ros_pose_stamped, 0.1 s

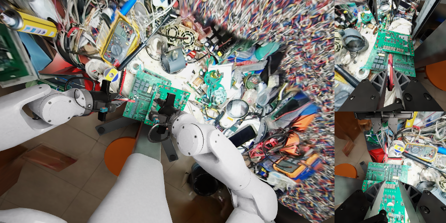R 248 66 181, -8 53 -85, 99 16 1, 28. L 209 182 144, 10 -54 -83, -98 -21 2, 11. Camera 414 100 770, -27 -15 -95, 42 -91 2
right_pose: {position: {x: 0.2481, y: 0.0658, z: 0.1813}, orientation: {x: -0.623, y: -0.732, z: -0.181, w: 0.209}}
right_gripper: {position: 0.0282}
left_pose: {position: {x: 0.2091, y: 0.1820, z: 0.1438}, orientation: {x: 0.746, y: -0.599, z: 0.220, w: 0.188}}
left_gripper: {position: 0.0107}

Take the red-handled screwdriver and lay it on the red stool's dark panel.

right_pose: {position: {x: 0.2493, y: 0.0196, z: 0.1790}, orientation: {x: -0.632, y: -0.730, z: -0.170, w: 0.197}}
right_gripper: {position: 0.0281}
left_pose: {position: {x: 0.1821, y: 0.2463, z: 0.1498}, orientation: {x: 0.832, y: -0.484, z: 0.232, w: 0.138}}
left_gripper: {position: 0.0000}
